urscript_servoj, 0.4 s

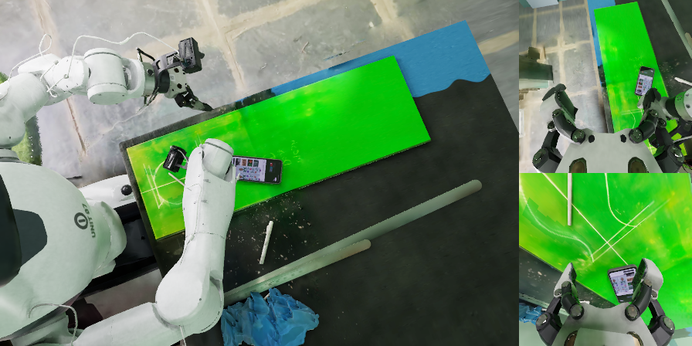R joints 14 -93 -31 -71 -31 -57 29, 374 73 60, -13 12 -98, 67 75 0, 105. L joints 70 -54 -86 -136 57 23 -82, 456 244 273, 81 -11 -58, -14 -99 0, 120. Camera 451 -128 1162, 5 13 -99, 94 -34 1
servoj([0.2414, -1.6192, -0.5352, -1.2447, -0.5482, -0.9948, 0.5135]) # right
rq_move(33) # right
servoj([1.2163, -0.9372, -1.4958, -2.3686, 0.9992, 0.4086, -1.4257]) # left
rq_move(0) # left

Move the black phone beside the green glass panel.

servoj([0.3752, -1.8692, -0.9763, -0.9407, -0.8635, -1.0000, -0.2264]) # right
rq_move(30) # right
